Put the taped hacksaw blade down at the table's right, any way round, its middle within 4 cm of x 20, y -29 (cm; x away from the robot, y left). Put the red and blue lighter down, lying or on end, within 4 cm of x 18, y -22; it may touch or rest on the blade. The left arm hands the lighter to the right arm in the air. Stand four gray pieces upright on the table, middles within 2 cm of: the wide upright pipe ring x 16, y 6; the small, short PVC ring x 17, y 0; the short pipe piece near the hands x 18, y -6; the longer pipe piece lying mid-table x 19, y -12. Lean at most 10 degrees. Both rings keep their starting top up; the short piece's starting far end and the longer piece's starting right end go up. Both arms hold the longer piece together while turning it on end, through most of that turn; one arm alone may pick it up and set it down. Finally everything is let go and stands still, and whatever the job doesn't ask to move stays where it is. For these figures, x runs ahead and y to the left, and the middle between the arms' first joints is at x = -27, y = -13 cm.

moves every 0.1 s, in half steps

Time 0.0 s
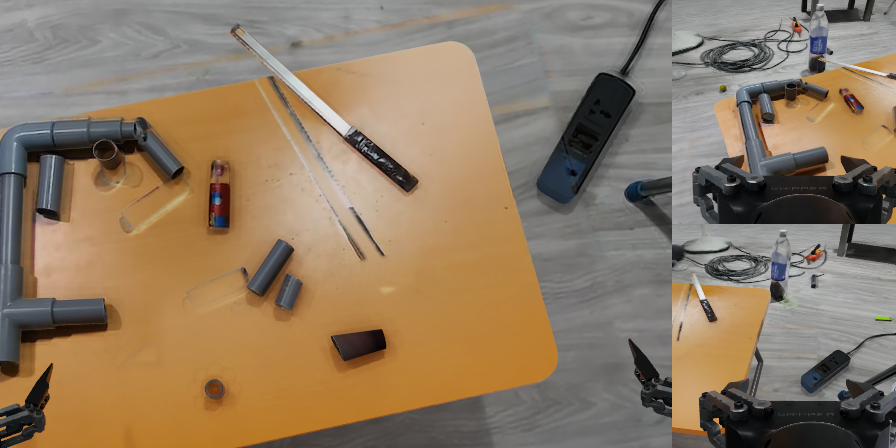C574 R584742294476559577595499531104e593661154 L416741288519559579597500477104e418661148

R491502507496500499460 L507502505496500501460
R480504515494498497460 L516504512492500503460
R456500534489494495460 L532504528487504506460
R443504544483494494473 L543504537480504505473
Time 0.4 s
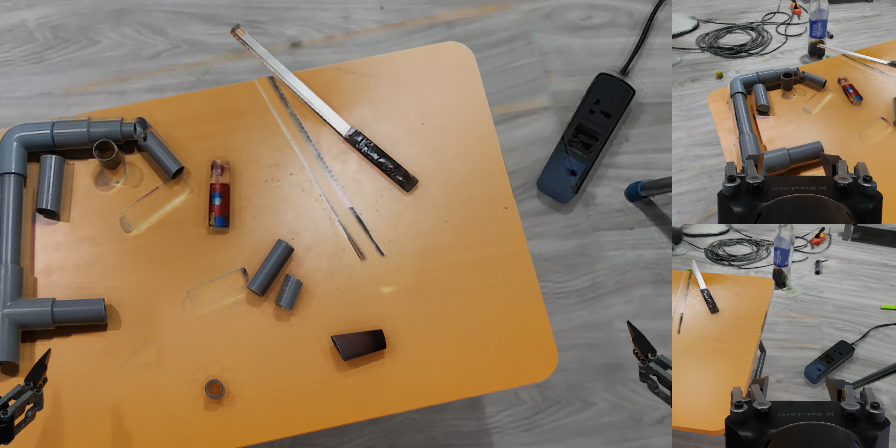C574 R580744297477566571595499532059e595664158 L420744290517567572597500476059e416663151

R447496545489494495485 L539498537484504504485
R447496543489494495493 L539498539485504506493
R445506543483494494500 L541506537481504507500
R434500553485494494500 L550500546480504505500e382494600
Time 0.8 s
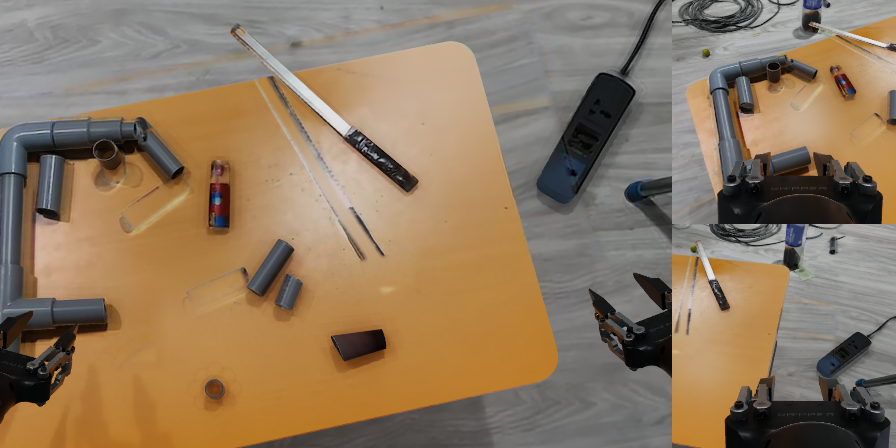C574 R569746305478575562594498535049e601671171 L428745297516577562597500475048e408669163

R453498540489496495500e567508580 L535498536486504504500e365462594
R453498538489494495500e661442635 L533506524483508508500e349436630
R452508536483492490500 L544512527479506507500
R441512540480490488500e627426718 L541510537477508511500
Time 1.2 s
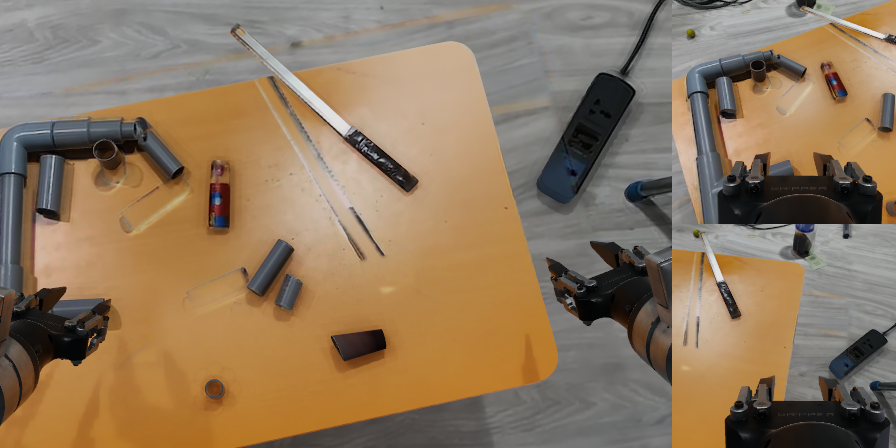C574 R559746313479582553593500537049e623665198 L436747303515585550596499474048e382659189

R462508531487492490500e564454655 L530506528485506508500e443464634
R462506537489492491500 L524504533489504507500
R449510539483494492500 L535510534486500504500
R448504553485492490500e498458676 L538508544487500506500
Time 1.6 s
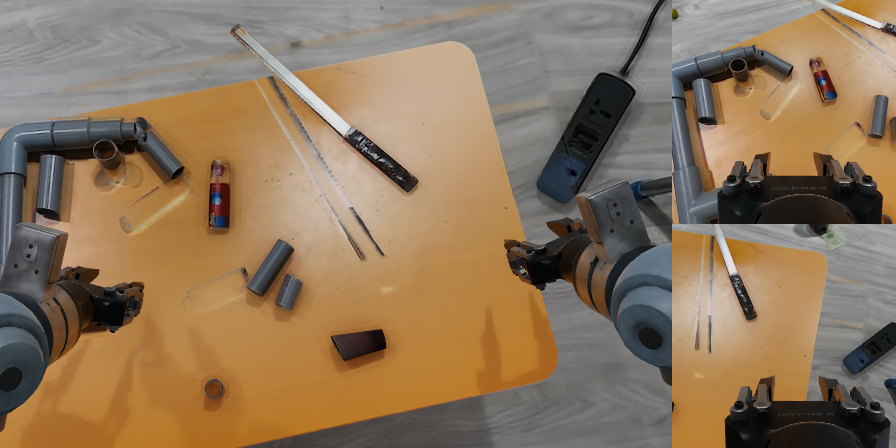C574 R548748319481589542591500541049e630658229 L443749308512591540596499473048e375656213

R467502545491494493500 L524504533491500505500e498488597
R469504544493492493500 L527506535499496504500e512508563
R453512538489490495500e470468615 L529510537502490504500
R447506555491488493500 L543514535502488500500
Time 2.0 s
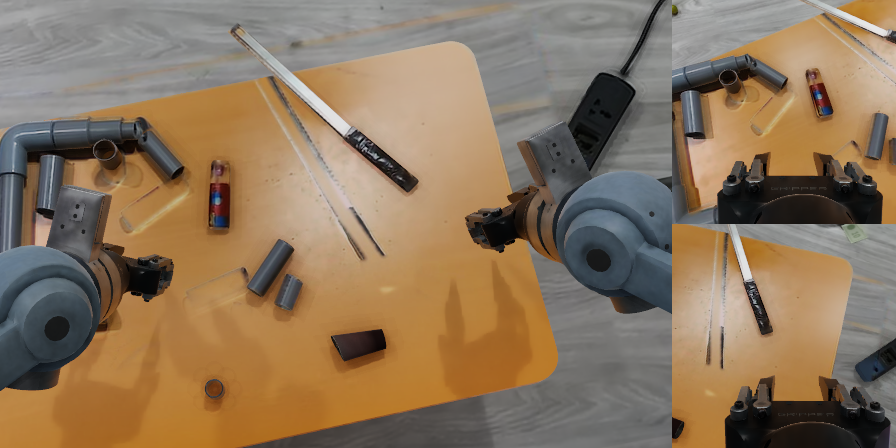C574 R539750326481592534588501547049e626652253 L449751315508592538597501477048e378659227

R469506544495492495500 L527510525502492500500
R467508541499488496500 L525512525506488499500e513508537
R458516538498484498500e464478567 L528516531512482498500e517510540
R446512549500480500500 L541520533514484498500
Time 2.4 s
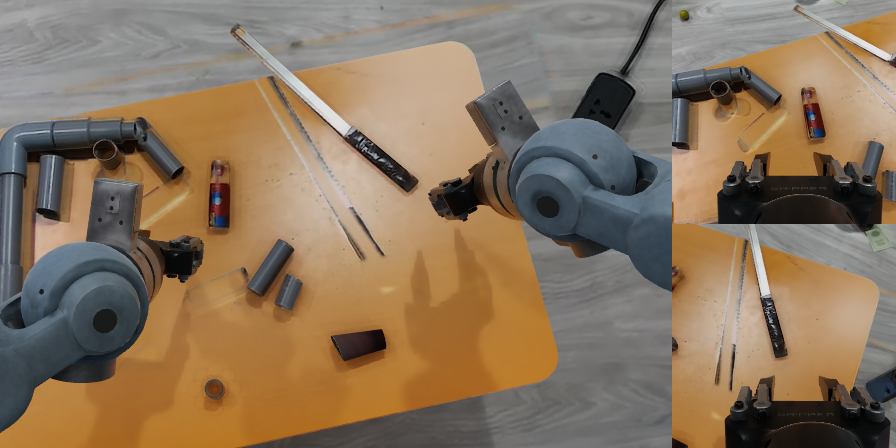C574 R529752334479593530583501556049e618649268 L455753321505589545599501488048e383664233

R469508542502488500500 L527516521508488499500
R468514536502488502500 L524518517506490499500
R456522538504482501500e460482550 L523522523508488499500e529524520
R451522543504482501500e453474558 L531526522508488499500e533528524
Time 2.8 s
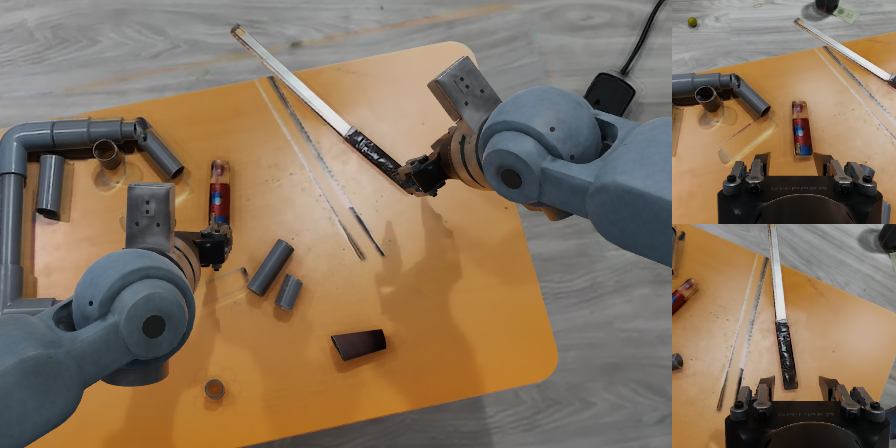C574 R521754340474592529577502564049e612647276 L461756325503587550600500495048e388669236

R471512538504486499500 L518518518506492501500
R480514533504490499500 L512512513504494499500
R477516527504492501500 L505510509
R475516523502494502500e464476537 L507510505
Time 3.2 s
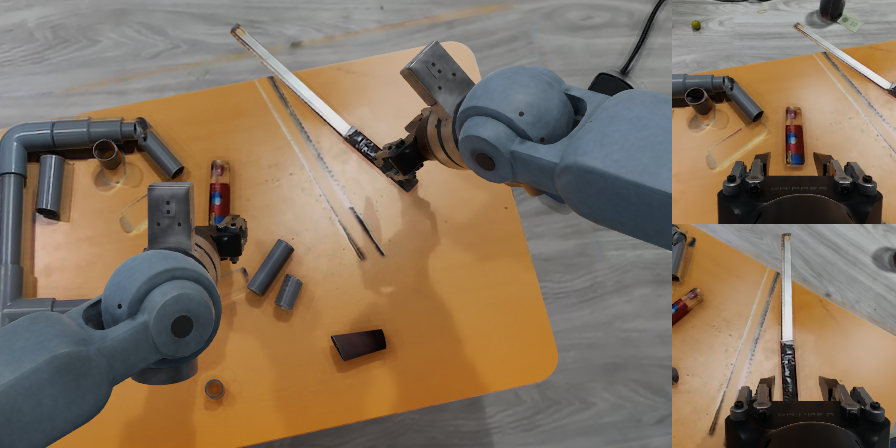C574 R515757346471591529571501570049e605646282 L464759328501585553600500500048e392673238

R482512520502494500500e467466539 L505508505502498502500
R491508521502494498500 L503506506
R492508515502496500500 L502508502
R495504509 L500506500
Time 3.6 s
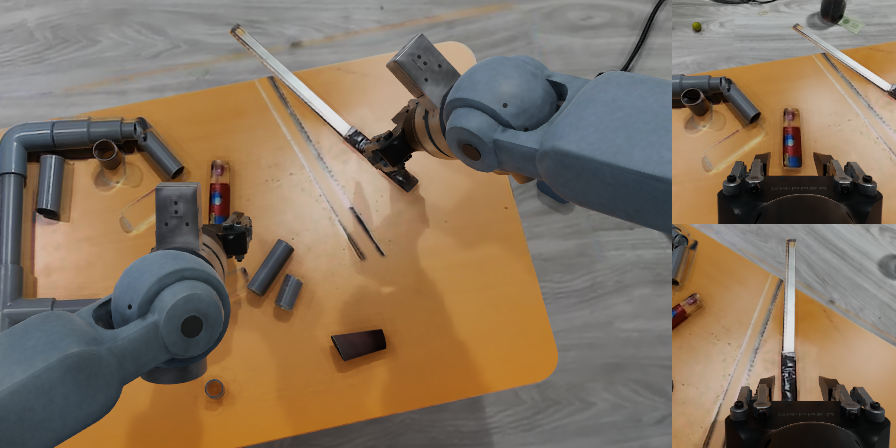C574 R511759350469591529568500573049e599642288 L465760329500585553600500500048e394674238

R495504507e482476520
R491506507e475472525
R492506513502496500500
R493508511
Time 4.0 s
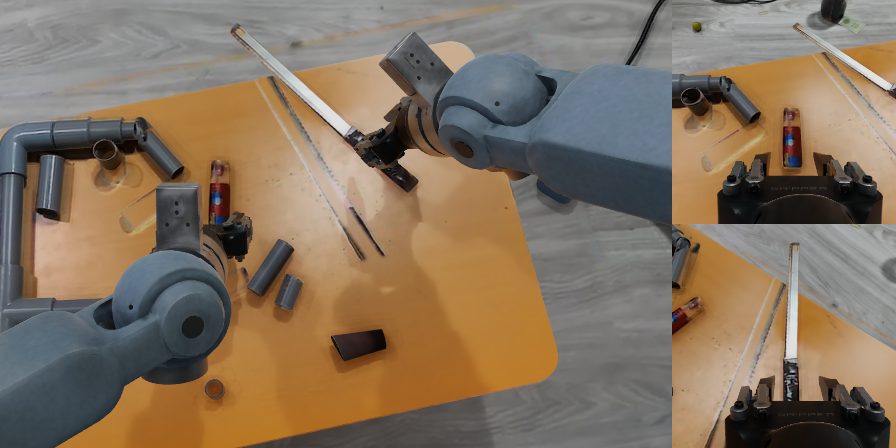C574 R509761351468590529568500574049e596639291 L465760329500585553600500500048e394674239

R497506508
R496502502e487486512
Re491486509
hold
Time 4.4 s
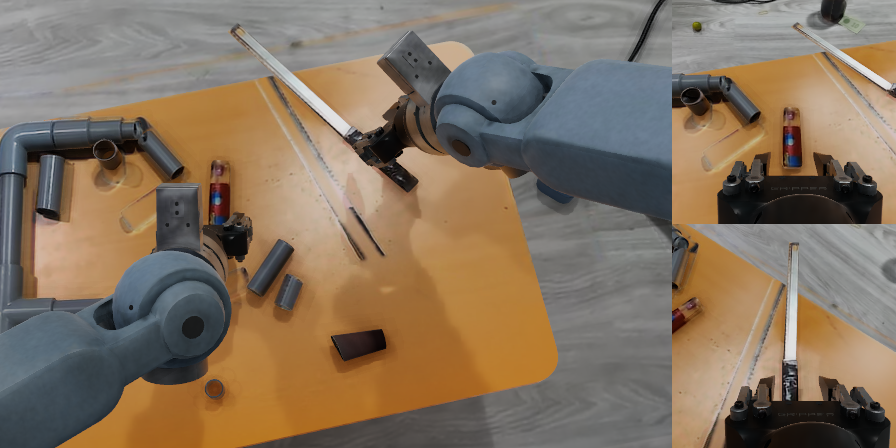C574 R509761351468590529567500574049e594638292 L465760329500585553600500500048e394674239

hold
hold
R498504498 L500506502
R495508493500498500500 L501512506
R491520493 L504524512
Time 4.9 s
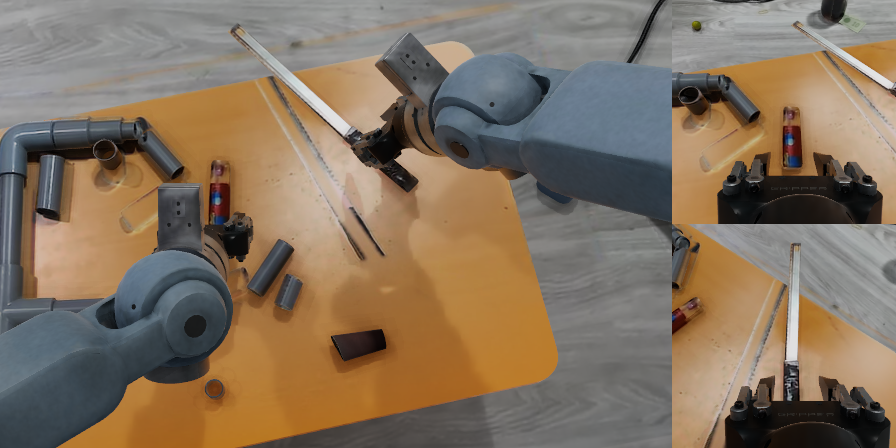C574 R508762351468590529567500574049e593638293 L465762329500585553600500500048e395675239

R489532495e473508510 L502530516
R488534502e469508512 L498528516
R495530507 L496522517
R497520508 L498512514
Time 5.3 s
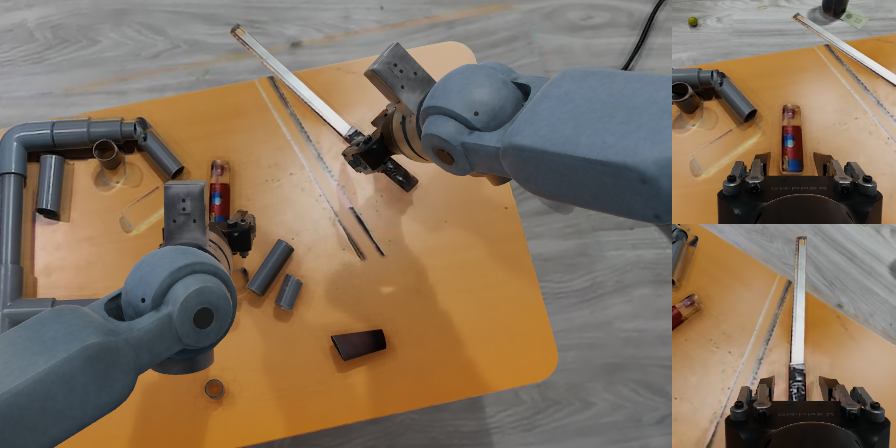C574 R506768351468590528567500574049e589640294 L465767332499585553600500500048e397676240

R500514502 L499506510
R500506502500500500460 L501500506500498500460
R500504500500500500460 L502498504500498498460
R500502498500500500462 L502498504500500498463
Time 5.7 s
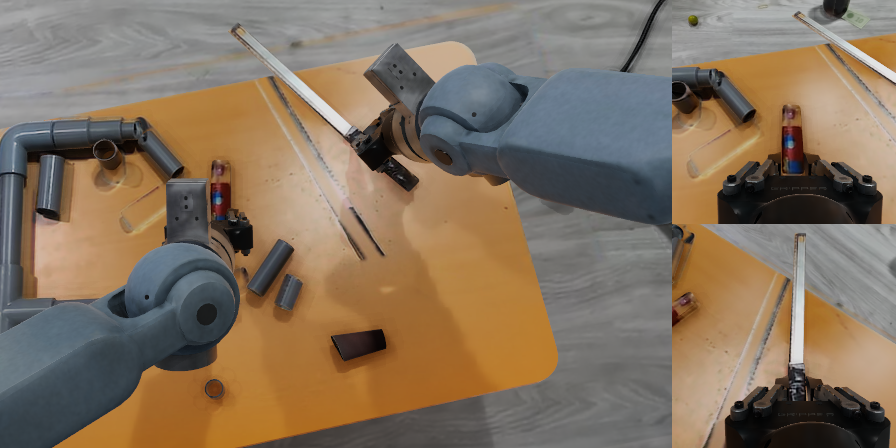C574 R506769352468590529567500574019e588641294 L466768332499585553600500501024e398677241

R500502498500498500481 L499498504500500500477
R500502498500498500481 L497498504500500500477
R500502498500500500481 L496498502500500500477
R500486498 L498482502
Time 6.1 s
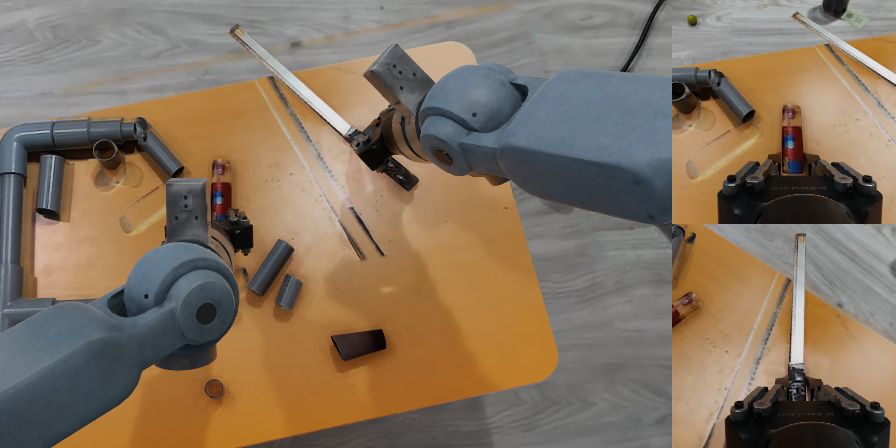C574 R506768352468590529566500575019e588640294 L465768332499585553600500501024e397676241

R500470498 L498466502
R498458500e509466507 L499452508
R498456500e507462509 L501450508
R498474500 L501468506
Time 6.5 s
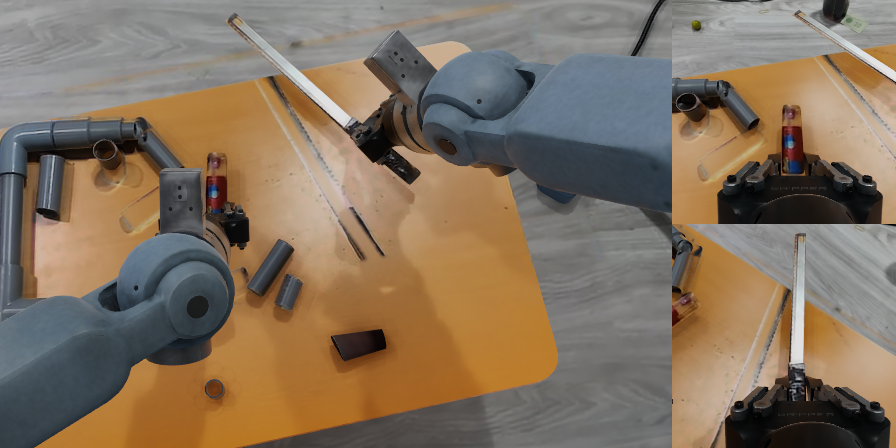C574 R506761352468590529567500575019e590635295 L465761332499585553600500501024e396675241

R500492498 L503486506
R501502496 L499496504
L499496504
L499496504
L499496504
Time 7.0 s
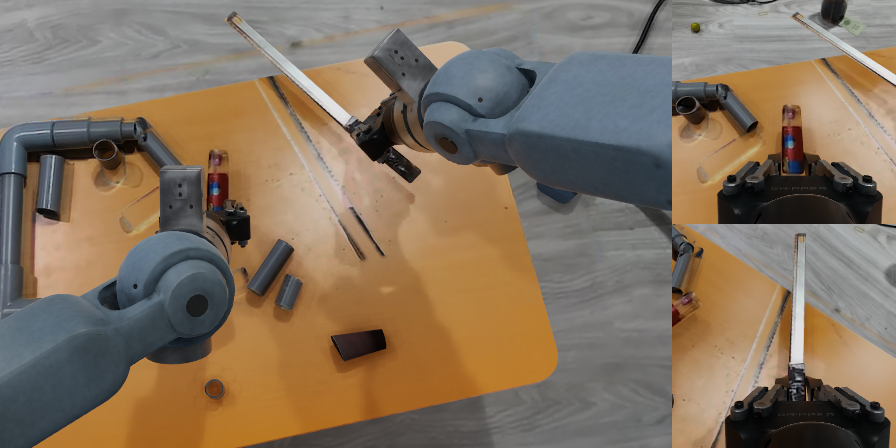C574 R506761352468590529566500575019e590634295 L466760332500585553600500501024e395674241

L498496502
hold
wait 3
R511498491500502500490 L502496500500504500490
R522496481500506500490 L504494499500508500490
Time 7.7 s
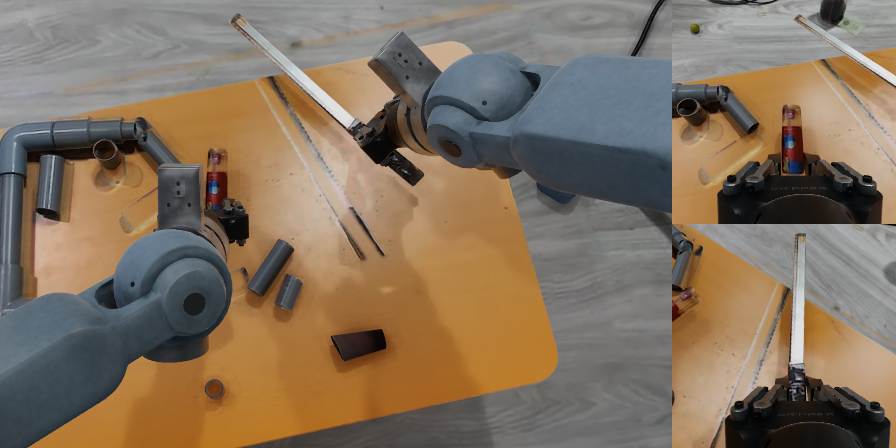C574 R507761351468590529567500574019e591634295 L465760333500585553600500500024e395674241

R538494467500510500490 L508490499502516500490
R545492456498510500490 L512488496502520500490
R543492456498510500490 L509488495500518500490
R543494456500510502490 L512484496500520500490
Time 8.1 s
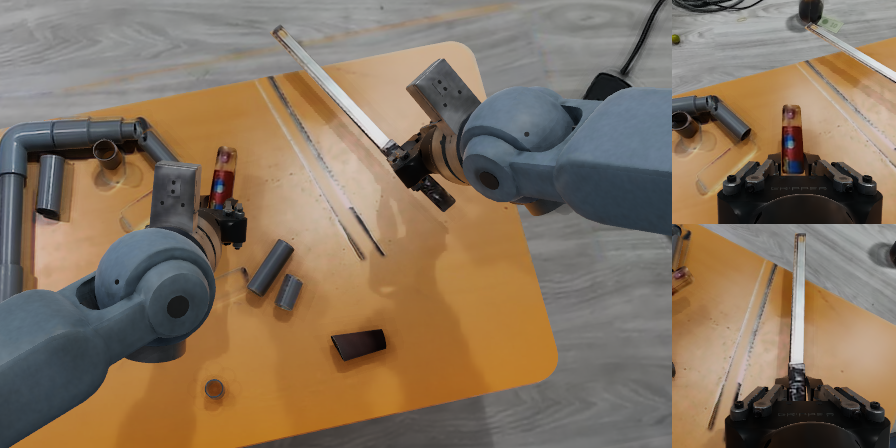C574 R517760343471591531573500568019e601632290 L467757332507585553599500487024e391670241

R546496454500512502490 L512484496500524500490e474462517
R554500447498512500490 L511482494500524500490e473456522
R531500460498508500490 L508488497500518502490
R533500461500508500490 L510488497500518500490
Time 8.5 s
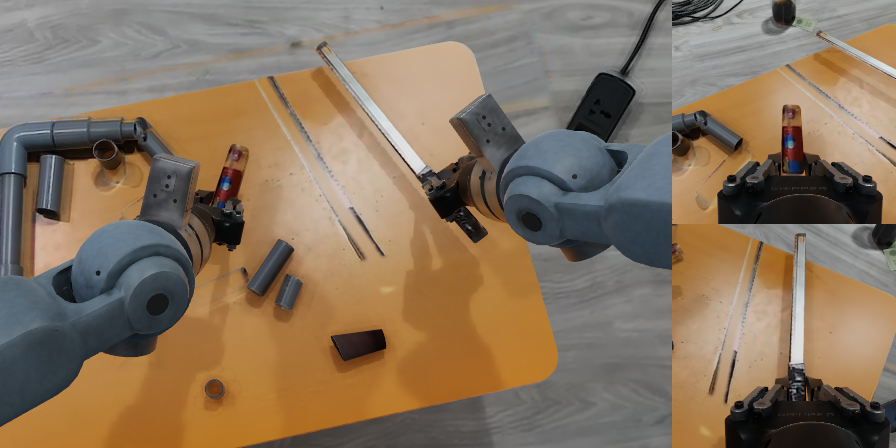C574 R527759335474591533579500562019e610631284 L469754332515585551596500472024e387663244

R543500458500510502490 L513486494500522500490
R558504448500512500490 L510482497500524500490
R536502463500508500490 L509488495500518500490e485462522
R531506462498508500490 L508490497502518500490e485458526
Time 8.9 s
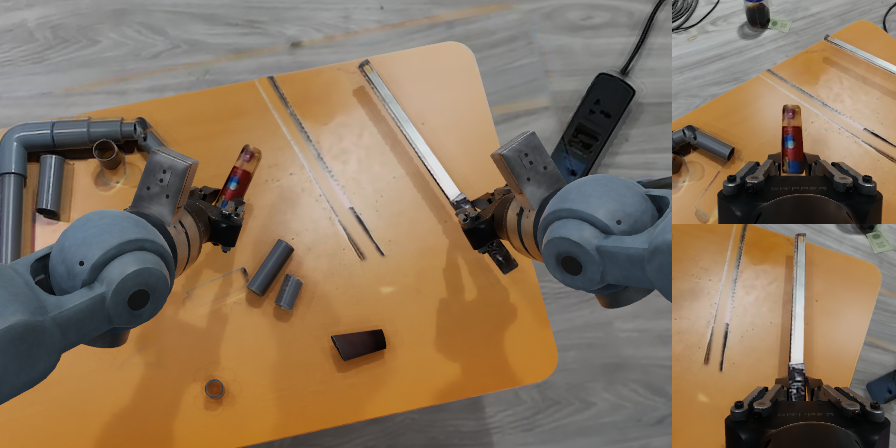C574 R536760328476591535583500556019e618631277 L471751331522585548591500459024e384658246

R544510462500512500490 L515488492500526500490
R551518455500512500490e537512455 L513486494500526502490
R535528461500508500490e524520465 L519488493500530502490
R527534472500508500490 L527490488500536500490e494458529
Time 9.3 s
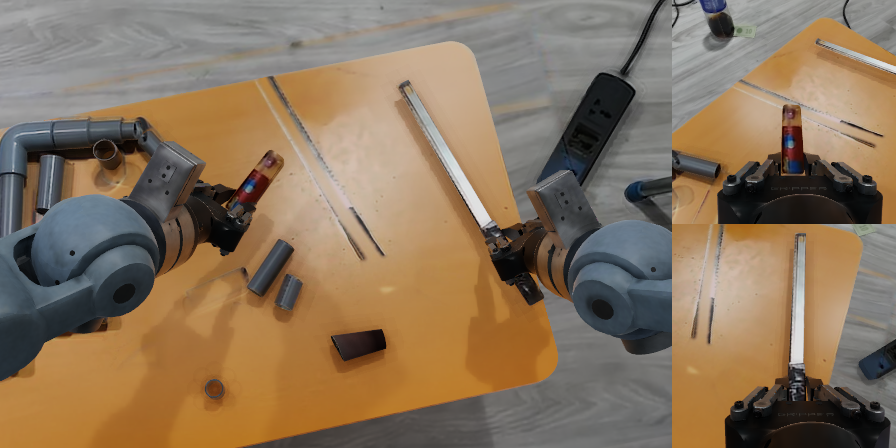C574 R544764320479591537587500550019e623633271 L476748329532585543580500440024e382652250

R514532486 L525494491500538500490e496454535
R510528499 L521496493500538502490
R501518504 L525498491500538502490
R501510504 L529498488500538500490
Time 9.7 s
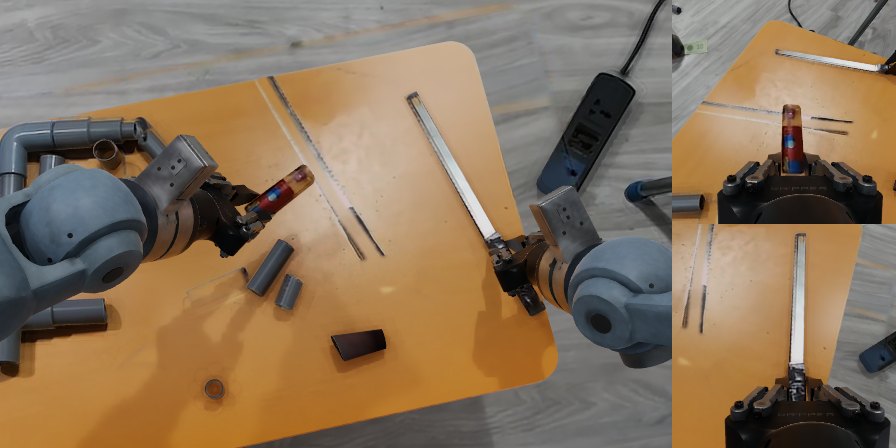C574 R546768319480591537588500548019e622635271 L481747327541585534563500422024e382645255

R500504502500500500529 L527496490500538500490e511464541
R500502500500500500529 L525496491500538502490e516462546
R500502500500500500526 L523496493500536502490
R500502500500500500509 L521498493500530500490
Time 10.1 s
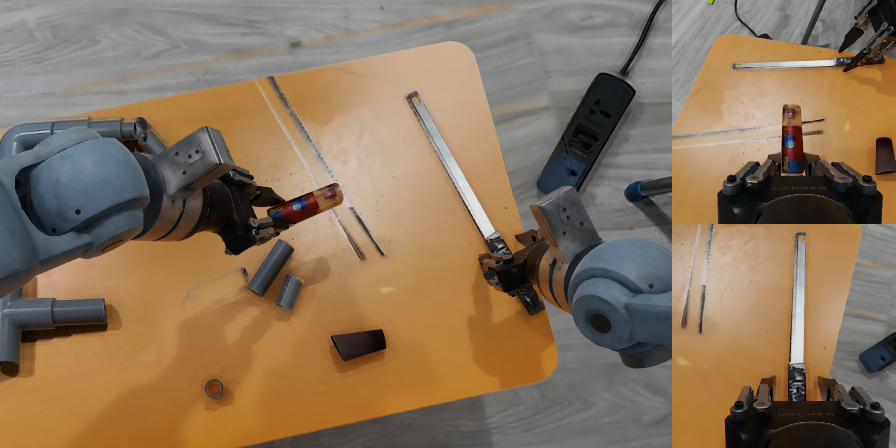C574 R546769319480591537588500548047e622635271 L488746324550584520537499407024e385639263

L512502496500520502490
L506502497500512502490
R500494502 L504502498500506500490
R500486502 Le506484513
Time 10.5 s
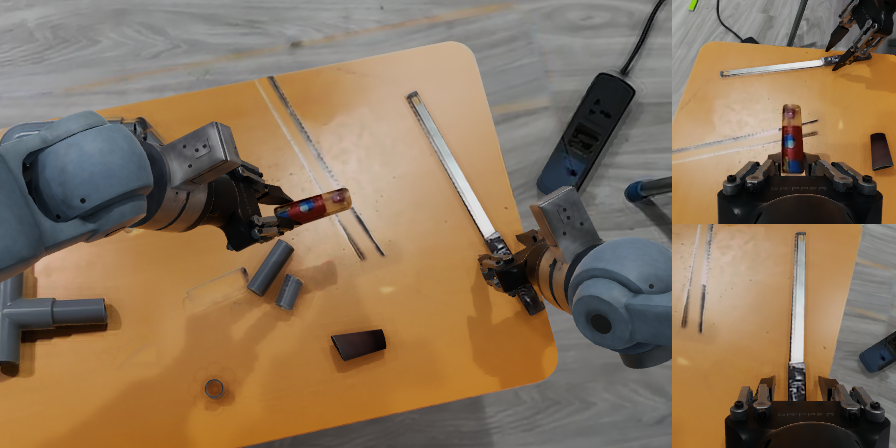C574 R546769319480591537588500548048e622635271 L490745324551585516531500405024e386638266

R496472502500496502500 L500504498e506482513
R490462503500492502500
R481456507502482502500
R473456508502474502500
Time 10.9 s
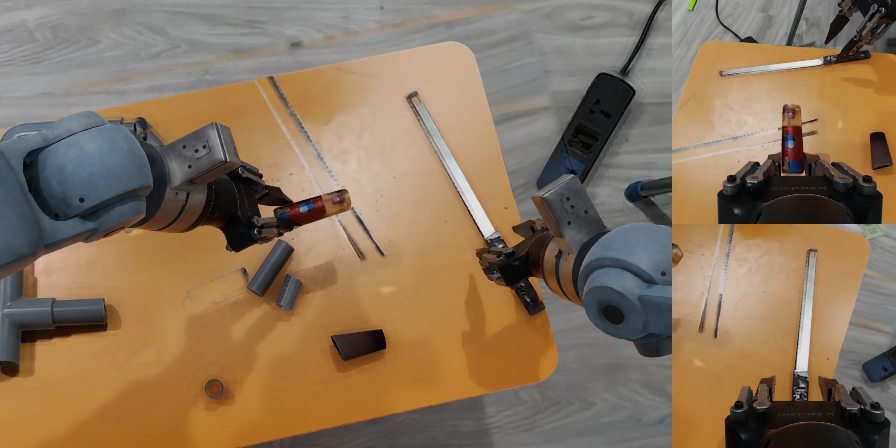C574 R543761319475590535583501556048e624631270 L490746324551585516530500405024e387635268

R469462508500468502500e507482495
R465466511502464504500e504484499 Le505488509
R464466515502466504500 Le506484511
R470470514502464502500
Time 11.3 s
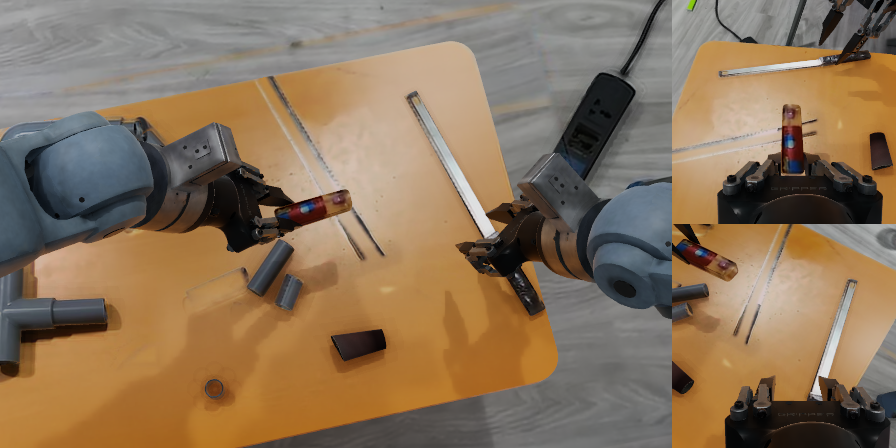C574 R535754320464589528565503576048e624627271 L490746324551585516530500405024e388634269

R466468517502464502500
R470470514502464502500
R466470517502464502500
R466472517502464502500
